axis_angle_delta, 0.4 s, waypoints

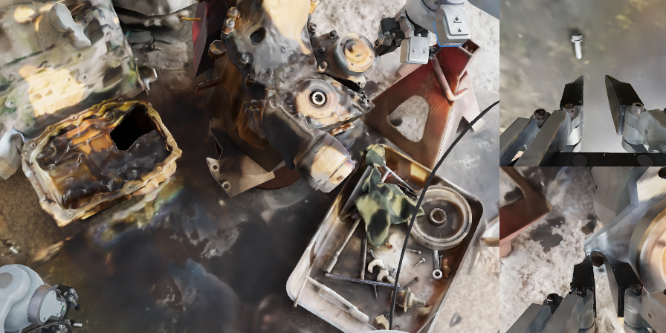R 614 -440 324, 23 18 -96, 18 96 23, 13. L 371 287 83, 4 -3 -100, 85 -53 5, 19. Camera 104 6 1195, 38 -13 -92, -33 -94 0

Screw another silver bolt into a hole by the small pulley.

right position: 0.0 -0.1 0.1; rotation: 0.22 0.19 -0.96 10.3; gripper: 0.0
left position: -0.3 1.2 -1.2; rotation: 0.34 0.49 0.80 3.7; gripper: 2.0
